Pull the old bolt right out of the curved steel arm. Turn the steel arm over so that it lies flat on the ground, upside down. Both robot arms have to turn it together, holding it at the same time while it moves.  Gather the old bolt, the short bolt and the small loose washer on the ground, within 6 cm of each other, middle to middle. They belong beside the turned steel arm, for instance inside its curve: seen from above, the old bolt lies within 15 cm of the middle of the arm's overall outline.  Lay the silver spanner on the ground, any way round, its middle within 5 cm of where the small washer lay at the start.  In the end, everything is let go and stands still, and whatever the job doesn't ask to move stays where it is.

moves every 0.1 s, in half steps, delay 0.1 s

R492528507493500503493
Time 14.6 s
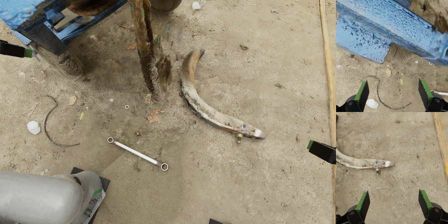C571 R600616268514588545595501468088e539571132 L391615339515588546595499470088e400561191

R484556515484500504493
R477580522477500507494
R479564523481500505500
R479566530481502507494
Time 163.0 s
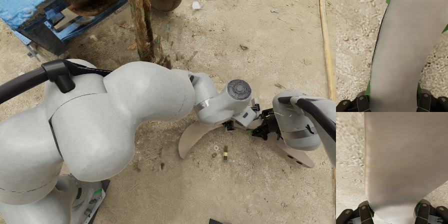C571 R594703306467592520450501413065e575556228 L567707313518598503507502400067e466576276

R507488538 L502470533500502494490
R507486538 L501470534500502494490
R507486538506498500490 L501474536500502494490
R507488538506498500490 L501478536500502494490
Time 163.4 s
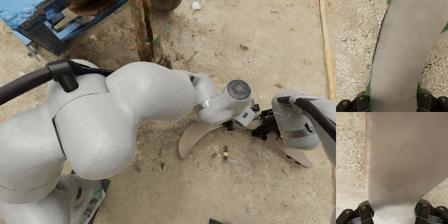C571 R594705306466592519450500413065e576557229 L567708313518598502507501400067e467577277

R505486541508498499490 L501478536500502494490
R505482541508498499490 L501476536500502494490
R505478541508498499490 L499472537502502493490
R504474542510498498490 L499470537502502493490
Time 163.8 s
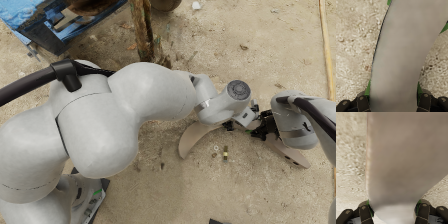C571 R595707306466592518450499413064e577558230 L567709313518598502507501400067e467578277

R504472542510498498490 L499468537502502493490
R504472542510498498490 L499468537502502493490
R504472542510498498490 L499468537502502493490
R504472542510498498490 L499468537502502493490
R504472542510498498490 L499468537502502493490
R502486538507498497490 L500468526502498495490
R500500532506496498490 L501468514503496497490
R500500532506496498524 L501468514503496497521
R500500532506496498524 L501468514503496497521
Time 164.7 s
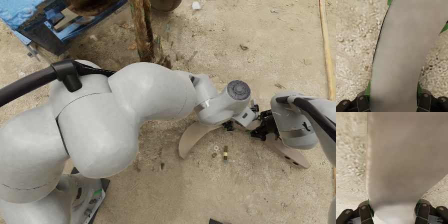C571 R595707306466592518450499413064e577558230 L567709313518598502507501400067e467578277

R500500532506496498524 L501468514503496497521
R498500533506496498519 L503468512503496497515
R489506521503498501506 L505470502
R485512512 L506476493
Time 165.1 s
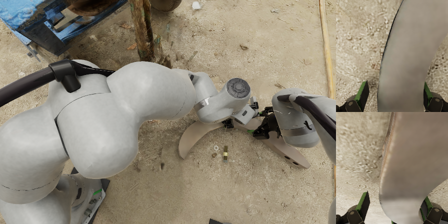C571 R596705308468592520451502413088e576558230 L567708316518598504509502400087e467577277

R485512512 L503482492
R485512512 L502484493
R485512512 L502486493
R485512512 L502486493
R487512511 L502486493
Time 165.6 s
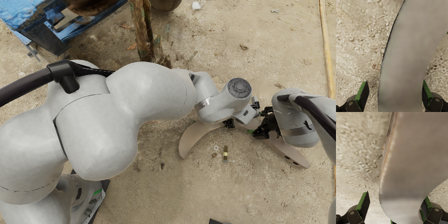C571 R596705309468592520451502413088e576558231 L567707316518598504509503400087e467577276

R491512510 L502486493
R503478503 L502454493
R513442499 L499422492
R517410489 L494396485
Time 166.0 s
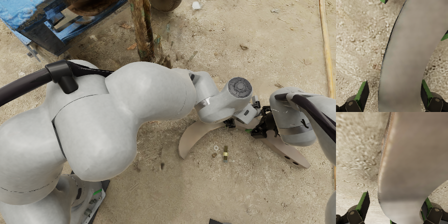C571 R595705309467592520452502412088e576557229 L569702315519598505510503401088e465574274

R522378480 L487382479
R524360463 L477382464
R522354446 L469394448
R513362419 L463404433
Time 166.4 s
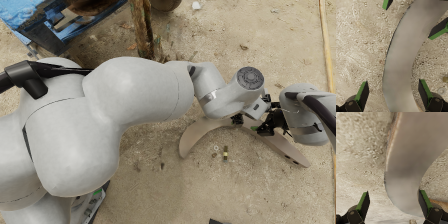C571 R598691311466592522452504412088e573553222 L569685314520598506511503401088e460567270

R503378393493502498500 L460410426
R496420403491502499500 L464440441
R494454420491502499500 L469470461
R494484440491502499500 L476494477
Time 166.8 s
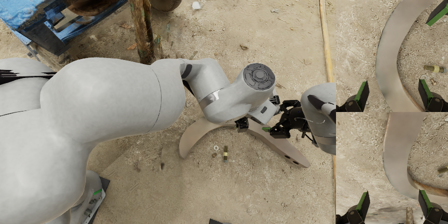C571 R599676304466591524452505413088e569547209 L566673307520598505510503401088e454560264

R495500450491500499500 L483508485
R500504457491500499500 L489512487
R502500461491500499500 L491508488
R502498462491500499500 L492506490
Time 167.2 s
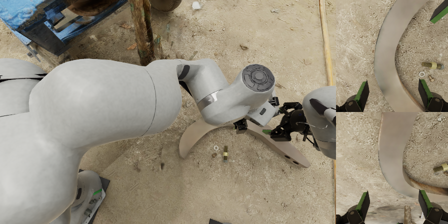C571 R598676302466591523452504413088e568547206 L565673306519598505510503401088e453559263

R502498462491500499500 L494506490
R502498462491500499500 L494506490
R502498462491500499500 L494506490
R502498462491500499500 L494506490
R502496467493502498500 L494506490
R501494476 L494504490
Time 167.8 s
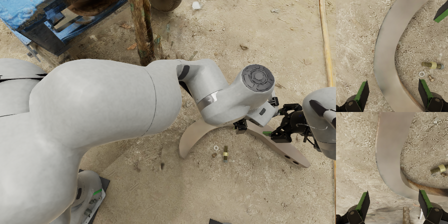C571 R599677299466592520452502412088e568546206 L565674305519598505510503401087e453559263

R499492486 L495502493
R498492490 L497500497
R499494492
R500496494
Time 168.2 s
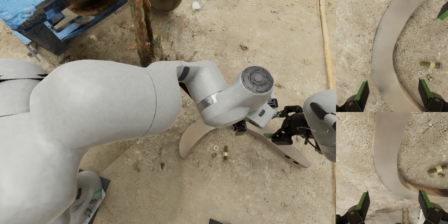C571 R599676298467592520451502413088e568546205 L564674305519598504510502401087e453559263

R500496494
R500496494
R500496494
R500496494
